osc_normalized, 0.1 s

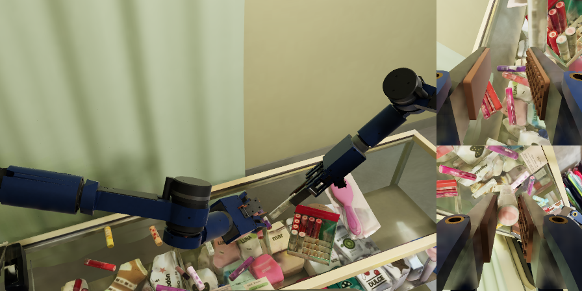R 510 -152 236, -12 66 -74, -92 21 34, 16. L 495 -61 212, 66 -47 -59, -75 -49 -46, 27. Camera -120 30 936, 76 0 -65, -1 -100 -2

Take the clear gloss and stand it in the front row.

[-0.044, -0.036, -0.082, -0.158, 0.005, 0.018, 0.75, 0.000, 0.000, 0.000, 0.000, 0.000, 0.000, 0.26]
